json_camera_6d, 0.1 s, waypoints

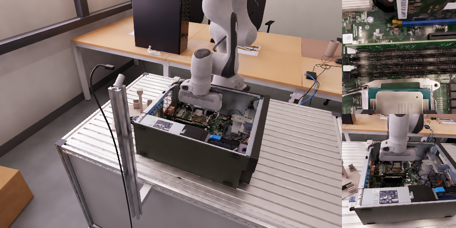R 133 -15 1072, 3 82 58, -88 -25 40, 38. Camera 702, 0 -81 -59
{"arm": {"position": [0.133, -0.015, 1.072], "rotation": [-0.470, 0.520, -0.714, -0.882, -0.251, 0.398], "gripper": 0.038}}

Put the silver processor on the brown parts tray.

{"arm": {"position": [0.133, -0.092, 1.041], "rotation": [-0.421, 0.529, -0.737, -0.907, -0.246, 0.342], "gripper": 0.033}}
